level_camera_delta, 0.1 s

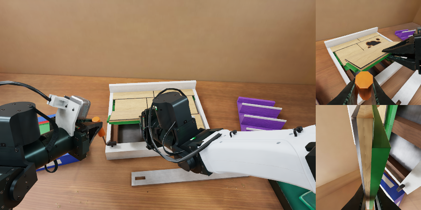R -28 445 404, -47 47 75, 5 86 -51, 12. L -141 400 343, 52 34 78, 84 -8 -53, 18. Camera 590, 2 69 72, 100 -3 0

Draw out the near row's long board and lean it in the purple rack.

R503500500500500500488 L500500500500500500484
